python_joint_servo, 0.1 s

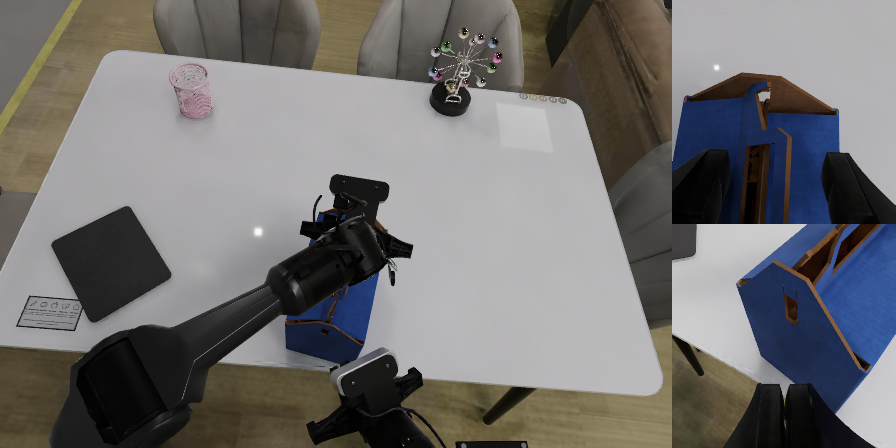R joints 87 73 -41 -62 44 103, 148 -16 164, 66 41 -63, 49 -87 -6, 0. L joints -53 113 -102 27 60 -55, 357 -30 194, 57 -13 -81, -18 -98 3, 49. Camera 6 47 814, 51 -6 -86, 3 -100 9
right.servo_j([1.520, 1.266, -0.707, -1.088, 0.773, 1.802])
right.gripper.move(0.000)
left.servo_j([-0.923, 1.964, -1.779, 0.474, 1.054, -0.958])
left.gripper.move(0.049)

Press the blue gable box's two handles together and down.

right.servo_j([1.527, 1.269, -0.712, -1.158, 0.813, 1.801])
left.servo_j([-0.921, 1.951, -1.775, 0.529, 1.040, -0.956])
left.gripper.move(0.050)
